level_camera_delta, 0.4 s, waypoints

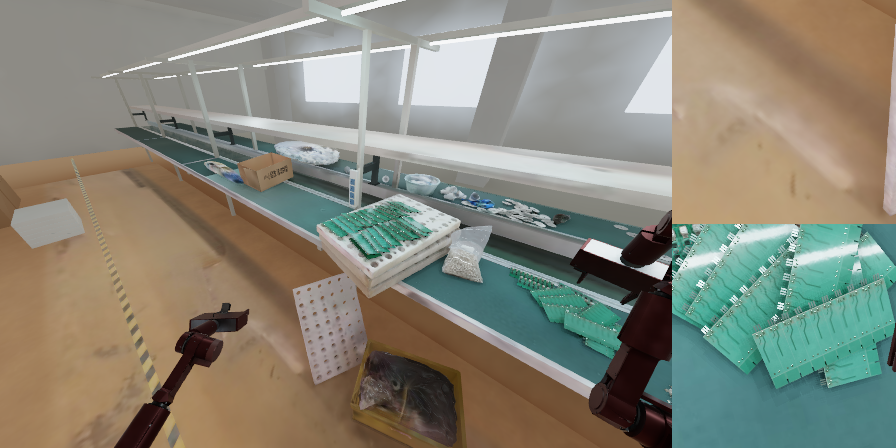R 737 473 423, 40 88 27, 55 1 -84, 79. L -413 766 567, -1 63 78, 100 -2 3, 92. Base. Head 0 30. Camera 650, 0 52 85, 100 0 0

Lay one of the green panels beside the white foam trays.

R500500500500500500499 L500500500500500500500 B509501511
